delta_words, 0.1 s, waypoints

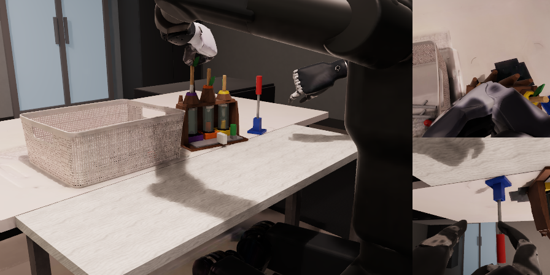R 272 233 1194, -37 65 67, -87 0 -49, 36, tips 7 91 171, 8 148 180, -12 101 122, -23 102 122, -37 101 124. L -37 120 1163, -35 77 54, 84 0 54, 7, tips 29 116 161, 30 150 165, 30 111 106, 50 114 101, 65 118 97. Camera 357, 0 28 96, 100 0 0

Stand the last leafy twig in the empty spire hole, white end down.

R tipaway 0 open 4t500501500i500499500 L down 8 tipaway 0 close 7t500500500i500500500
